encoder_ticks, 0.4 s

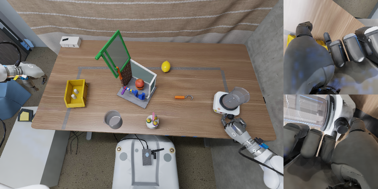R joints -100 -54 10 -78 -116 -23 -50, 388 -506 35, 87 -37 -32, -46 -84 -29, 42, tips -58 -136 238, -55 -189 239, -26 -143 137, -5 -145 133, 14 -152 126. L joints 13 72 28 -58 47 -61 -33, 511 584 183, -16 43 -89, 95 -17 -25, 35, tips -61 147 218, -61 192 219, -29 154 120, -8 155 117, 11 162 110. Camera 146 2 863, 42 2 -91, 2 -100 -2
912,1438,2166,1157,724,1784,1480,42,-58,-136,238,-55,-189,239,-26,-143,137,-5,-145,133,14,-152,126,2192,2868,2372,1385,2584,1350,1671,35,-61,147,218,-61,192,219,-29,154,120,-8,155,117,11,162,110

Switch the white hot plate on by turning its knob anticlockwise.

912,1437,2166,1155,728,1789,1481,20,-55,-143,236,-53,-183,238,-26,-143,137,-5,-145,133,14,-152,125,2192,2868,2372,1385,2584,1350,1671,38,-61,147,218,-60,191,219,-29,154,120,-8,155,117,11,162,110
